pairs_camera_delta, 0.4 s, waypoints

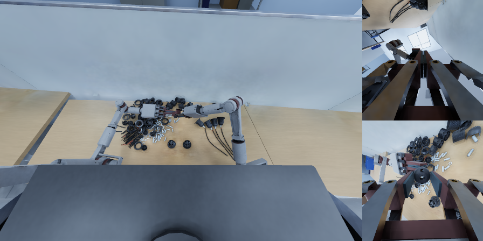R -25 -33 664, -64 6 77, 76 19 62, 35. L -48 -48 689, 98 6 -19, 9 -98 16, 1. Base. Head 0 60. Camera 744, 1 -50 -87

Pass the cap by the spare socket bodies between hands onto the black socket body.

R: grip=-35 | L: position x=+0 y=+0 z=+0 grip=+29
